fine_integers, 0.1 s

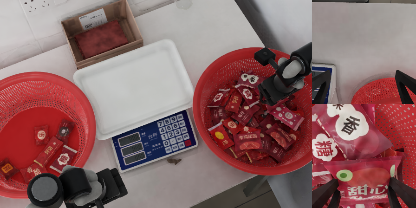R 397 -362 53, 13 9 -99, 13 -99 -7, 57. L 312 190 130, 1 2 -100, -2 100 2, 89. Camera 48 159 1181, 37 -17 -91, -42 -91 0
39700,-36211,5287,-30512,-1854,-2071,5732,31208,19004,12983,-273,31270,270,8941

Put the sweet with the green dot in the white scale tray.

39646,-36079,6114,-30503,-1979,-2075,5262,31208,19004,12983,-273,31270,270,8908
